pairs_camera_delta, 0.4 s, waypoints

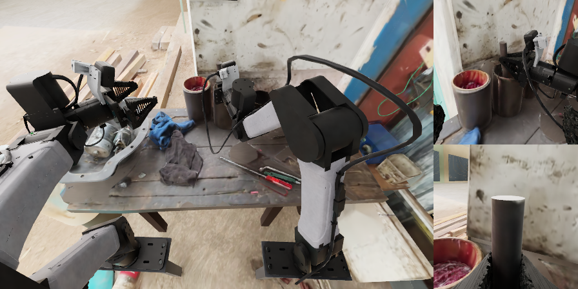R 15 -237 643, -31 -80 52, 95 -31 8, 20. L -186 -127 455, 70 -51 51, 72 53 -46, 94. Camera 575, -2 -62 -78

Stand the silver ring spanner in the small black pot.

R: position x=+0 y=+2 z=-1 rotation rx=+0.1 ry=+0.0 rz=+0.0 grip=+40 | L: position x=+0 y=+0 z=-1 rotation rx=+0.0 ry=-0.5 rz=+0.0
